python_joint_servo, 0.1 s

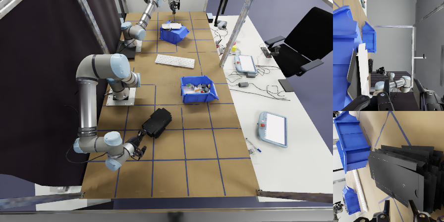R joints 2 -57 85 -62 -63 -65, 268 -799 146, 43 75 -51, -37 -37 -85, 28. L joints -31 -155 -33 -177 52 91, 537 697 233, 15 -99 8, 4 8 100, 35. Camera 421 -1131 1018, 0 49 -87, 100 -1 -1
right.servo_j([0.041, -0.998, 1.477, -1.087, -1.103, -1.126])
right.gripper.move(0.028)
left.servo_j([-0.534, -2.709, -0.580, -3.096, 0.912, 1.595])
left.gripper.move(0.035)

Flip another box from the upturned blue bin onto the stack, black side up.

right.servo_j([0.153, -1.024, 1.526, -1.072, -1.065, -0.945])
left.gripper.move(0.036)
